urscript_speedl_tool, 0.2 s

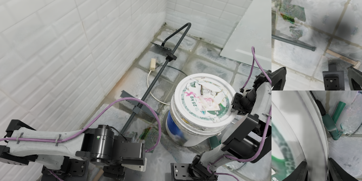R 482 689 337, 2 100 6, 86 1 -52, 24. L -40 638 119, 15 98 10, -18 13 -98, 80. Camera 1077, 1 84 55, 100 -2 0

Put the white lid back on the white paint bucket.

speedl(in_tool([-0.001, -0.003, -0.001, -0.01, 0.02, -0.01]), a=5) # right
rq_move(255) # right
speedl(in_tool([0.000, 0.000, 0.000, 0.00, 0.00, 0.00]), a=5) # left
rq_move(27) # left
